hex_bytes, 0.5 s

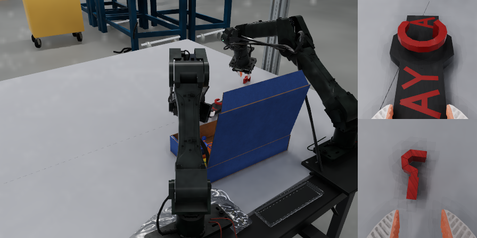R 290 573 1342, 26 87 41, 85 0 -53, 32. L 106 603 1069, 56 46 69, 78 -1 -63, 39. Camera 625, 0 51 86, 100 0 0

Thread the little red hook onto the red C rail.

800800800800800800A7B8298A48797F38207F9AE3
